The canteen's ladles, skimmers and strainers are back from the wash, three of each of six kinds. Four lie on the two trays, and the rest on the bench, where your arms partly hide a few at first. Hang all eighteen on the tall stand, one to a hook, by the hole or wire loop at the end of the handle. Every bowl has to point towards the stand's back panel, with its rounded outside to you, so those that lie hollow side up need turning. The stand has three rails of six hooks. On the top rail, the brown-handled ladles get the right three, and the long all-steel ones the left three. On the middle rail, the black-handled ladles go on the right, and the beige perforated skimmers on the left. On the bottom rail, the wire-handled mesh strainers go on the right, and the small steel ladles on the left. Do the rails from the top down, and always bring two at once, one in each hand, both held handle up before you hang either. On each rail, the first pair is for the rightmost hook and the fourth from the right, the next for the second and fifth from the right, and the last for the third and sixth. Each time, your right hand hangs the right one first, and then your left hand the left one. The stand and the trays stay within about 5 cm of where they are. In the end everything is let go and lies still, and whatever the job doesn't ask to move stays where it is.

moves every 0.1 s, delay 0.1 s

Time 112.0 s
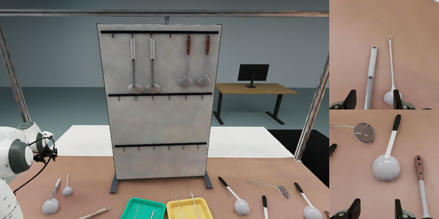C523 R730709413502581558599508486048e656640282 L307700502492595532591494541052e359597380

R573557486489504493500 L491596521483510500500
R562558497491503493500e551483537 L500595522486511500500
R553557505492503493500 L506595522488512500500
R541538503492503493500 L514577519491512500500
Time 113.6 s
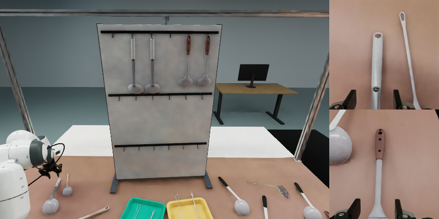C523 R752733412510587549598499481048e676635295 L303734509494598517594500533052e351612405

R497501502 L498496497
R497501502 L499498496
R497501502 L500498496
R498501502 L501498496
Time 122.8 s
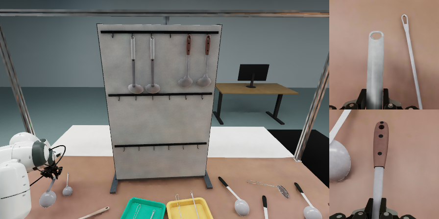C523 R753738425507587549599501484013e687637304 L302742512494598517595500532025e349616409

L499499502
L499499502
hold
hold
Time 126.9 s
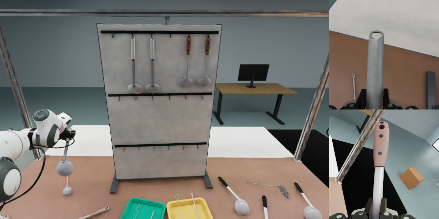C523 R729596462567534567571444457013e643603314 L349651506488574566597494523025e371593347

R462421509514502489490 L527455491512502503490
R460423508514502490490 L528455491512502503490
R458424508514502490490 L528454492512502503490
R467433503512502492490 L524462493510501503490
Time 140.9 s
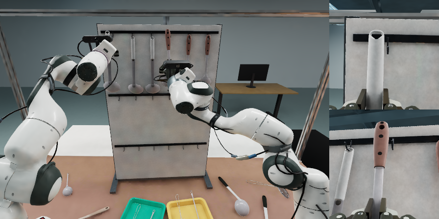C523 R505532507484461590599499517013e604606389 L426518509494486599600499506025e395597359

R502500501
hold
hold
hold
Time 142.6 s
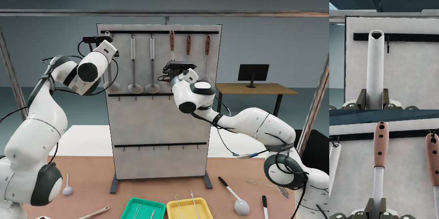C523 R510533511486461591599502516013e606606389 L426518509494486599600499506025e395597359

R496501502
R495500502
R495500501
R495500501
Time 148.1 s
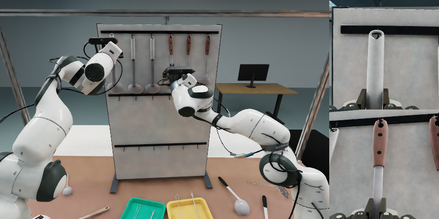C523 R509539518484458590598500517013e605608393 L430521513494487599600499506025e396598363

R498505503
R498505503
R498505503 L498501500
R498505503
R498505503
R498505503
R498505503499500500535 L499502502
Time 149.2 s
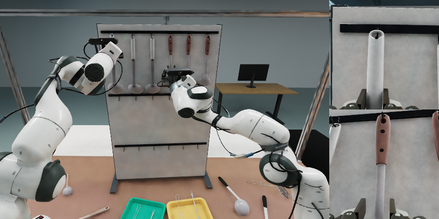C523 R508542518483460590598500518047e606608392 L430521514494488599600500506025e396598363

R507498488 L499505510
R508497486 L500505511
R508497486 L500504511
R508498486 L501503512
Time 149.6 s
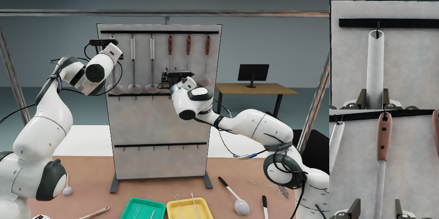C523 R508544515482460590598499519048e608605389 L429524516493489599600500507025e396598364

R508498486 L501501511
R508498486 L501498510
R508497486501503501500 L501497508
R508496486501503501500 L501500506
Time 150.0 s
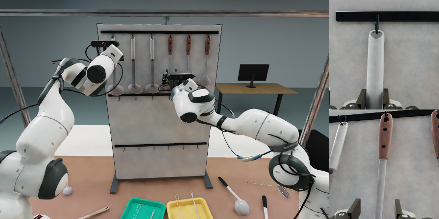C523 R509546512481461590598499520048e610602385 L429525518493489599600501507025e396598366

R508496486501502502500 L502503505
R508496486 L502507504
R508496486501502502500 L502510504
R508495486501502501500 L501510504
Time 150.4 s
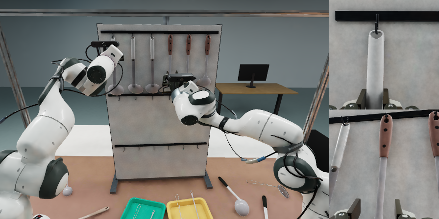C523 R509548509481461590598499520048e612600381 L429525518494488599600501506025e396598366

R508495485502502501500 L501510504
R507495486502502501500 L501510503
R507494486502502502500 L502510503
R506493488502502502500 L502510503
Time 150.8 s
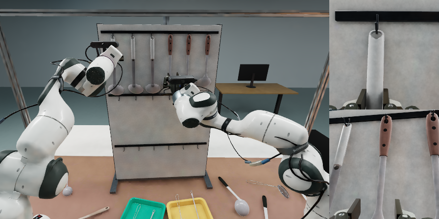C523 R510549506482461590598499520048e613598377 L429525518494488599600501506025e396598366

R505492488502502502500 L502510503
R505492488 L501510503
R505491489 L501510503
R504490491 L501510503
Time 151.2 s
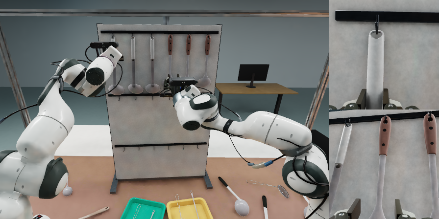C523 R511551503482461590598499519048e614597375 L429525519495487599600500505025e396598366

R504488493 L501510503
R503487495 L501510503
R502487496 L501510503
R502487496 L501510503
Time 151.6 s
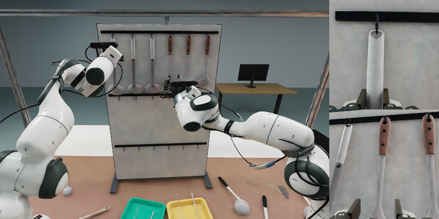C523 R511551502482461590598499519048e614597373 L429525519495487599600500505025e396598366

R501488496 L501510503
R500489496 L501510503
R498491497 L501510503
R497494498 L501510503
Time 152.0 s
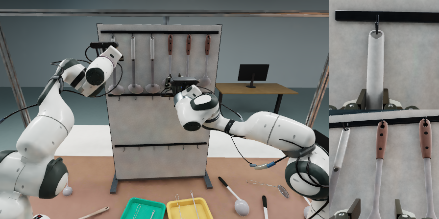C523 R513549501484459590598500518048e615597373 L429525519495487599600500505025e396598366

R496497500 L501510503
R497498501 L501510503
R497500503 L501510503
R498500503 L501510503
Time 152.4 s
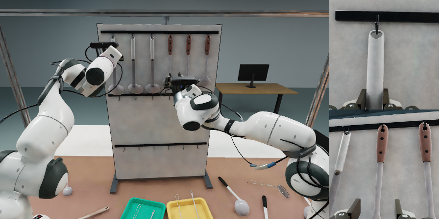C523 R512547501484459590598500518048e614597372 L429525519495487599600500505025e396598366

R498501503 L501510503
R498501503 L501510503
R498502504 L501510503
R497502503 L501510503
R497501503 L501510503
R498501501 L501510503
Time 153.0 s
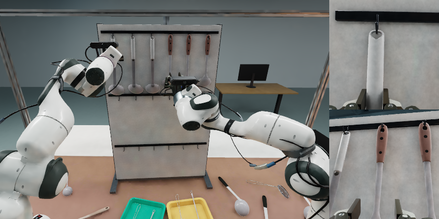C523 R512548501484459590598501518048e614597373 L429525519495487599600500505025e396598366

L501510503
L501510503
L501510503
L501510503
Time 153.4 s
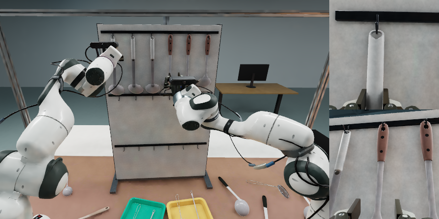C523 R512548502484459590598500518048e614597373 L429525519495487599600500505025e396598366

L501510503
L501510503
L501510503499499500527
L501510503499499500526
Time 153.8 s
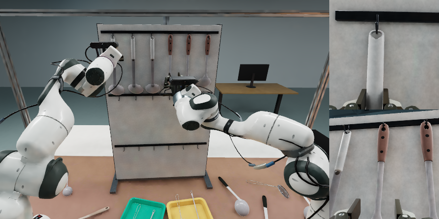C523 R512548501484459590598500518048e614597373 L429525519495487599600500505025e396598366

L501510503499499500526
L501507502499499500519
L500499498501498500507
L500493497
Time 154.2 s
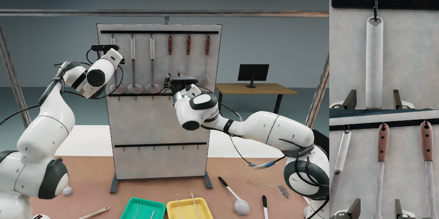C523 R512548501484459590598500518048e614597373 L429529520495489599600500505051e397598365

L500493496
L499494497
L498494499
L497496500
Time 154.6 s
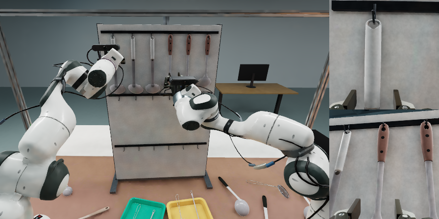C523 R512548501484459590598500518048e614597373 L430528519494488599600500506051e398598365

L497497501
L499498501
R520514501492501500500 L501501486
R539528502485502500500 L504504472
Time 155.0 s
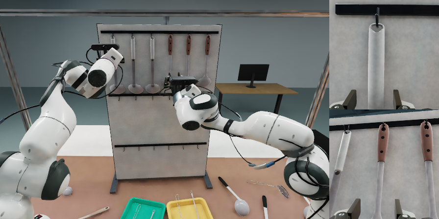C523 R512549502484461591598501518048e615596372 L429527519493487599600500507051e398598363

R556539501480503500500 L506508459
R569544498479503500500 L508514453498502500500
R575546494478504500500 L509525451496503501500
R576549493478504500500 L509534452494504503500
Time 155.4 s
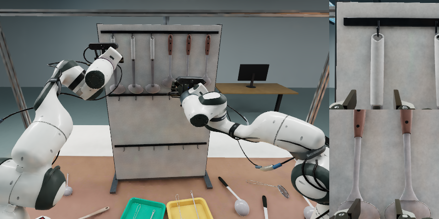C523 R526560505487482598599507514048e619594365 L430525506493486599600500507051e399599353

R575551492478504500500 L512550455490506508500
R573552493478504500500 L516563457487508512500
R576555494477504501500 L520578459484510516500
R578557494476503501500 L524588460482511518500
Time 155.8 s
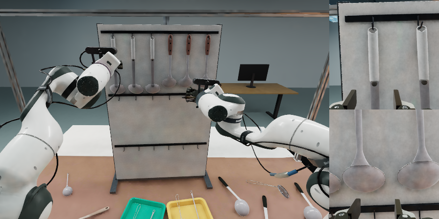C523 R547573505492507599599510508048e625592353 L434534491499492600600508501051e395600337

R578558493476503501500 L526595459480512519500
R577558492476503501500 L527597458479512520500
R575558491476503502500 L529598456478513521500
R575558490476503502500 L530597455479513522500
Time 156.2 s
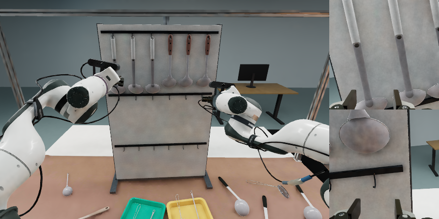C523 R570589506495532595599513501048e631592347 L439553479509508599597523490051e386601323

R575559490476503502500 L532597454479514523500
R574558490476503502500 L533597453479514523500
R573557491476503502500 L534597453479515523500
R572556491476503501500 L535596452480515523500
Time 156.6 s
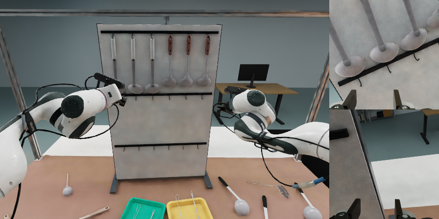C523 R593606506497555584599514494048e638593344 L445574466515527595590537476051e375604315

R571555492477503502500 L535595451480516524500
R570554493477503502500 L535594450480516524500
R569553494478503502500e507500507 L534593449480517524500
R568553495479503502500e503499512 L534592448480517524500
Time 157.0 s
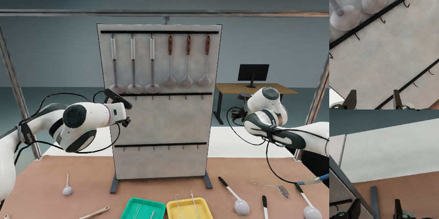C523 R616623505499573568598513487048e643593345 L452595453517545588579546460051e367606312

R568552499480503502500 L535592447480518524500
R571553503480504501500 L536591446480518524500
R573552507480504500500 L536590445481518524500
R574550510481504500500 L537590444481519524500
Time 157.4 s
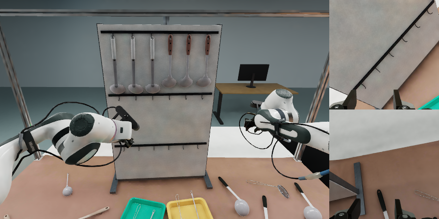C523 R636640502497586551598513483048e644593349 L458616440516562577565552445051e361606312

R574549512482504499500 L538590445480519524500
R575549512482504499500 L540591445479520524500
R576549512483504498500 L541591446478520524500
R577549512484504498500 L541591445478520524500
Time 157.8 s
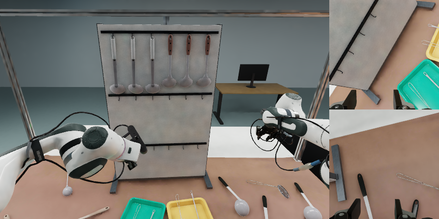C523 R657655502496594535597512479048e642593360 L464636426511575565549553431051e360605314

R578549512485504498500 L541591444477520524500
R578549512485504498500 L540590442477520524500
R580550511486504497500 L540588440477520524500
R581550511487504497500 L540586438477520523500
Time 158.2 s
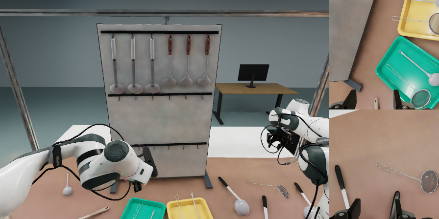C523 R678670503495597522596510476048e638596376 L471657413502585552532549419051e364600323

R581551511487504497500 L539584437476520523500
R582552510487503497500 L538584435475520523500
R582552510488503497500 L537584434475520523500
R582552510488503498500 L536583434475520523500
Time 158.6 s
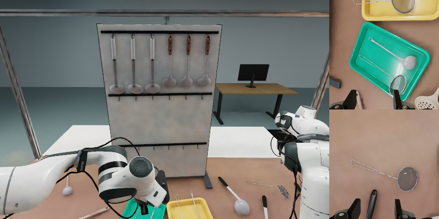C523 R700686504496599512596507473048e639605395 L478678400491592537515538409051e373596336

R580553509488503498500 L534583436476520523500
R580554509488503499500 L533583438477519523500
R578557508489502499500 L530584439478518522500
R576560508489502499500 L528587439478518521500
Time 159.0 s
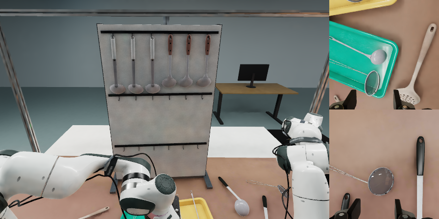C523 R722702504496600502595505471048e649620411 L484698388477594523498523403051e387596356

R567563506490502498500 L521587443480516518500
R560565505491502498500 L515587446482515517500
R545568503493501498500 L503584456485513514500
R533570501495501499500 L494580464489512511500
